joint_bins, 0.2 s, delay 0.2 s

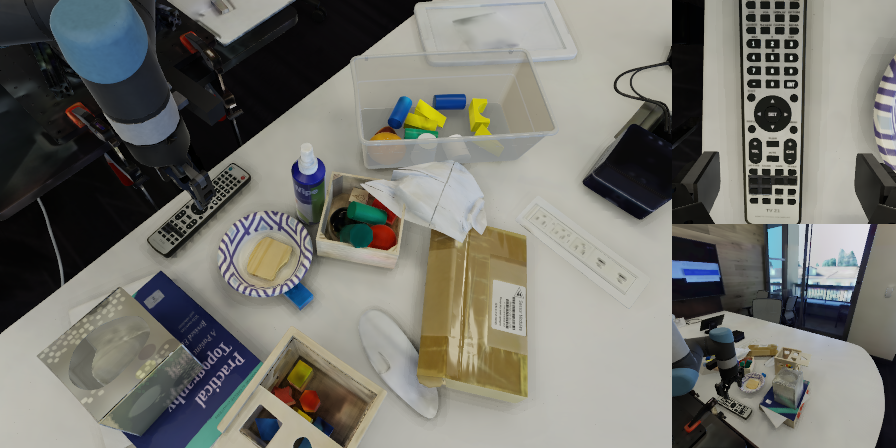R joints -218 -67 151 -172 -91 -131, 318 -83 112, -3 0 -100, 100 5 -3, 68. Camera 716 -191 670, -30 34 -89, 74 67 1

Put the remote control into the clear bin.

128 132 128 124 128 128 204
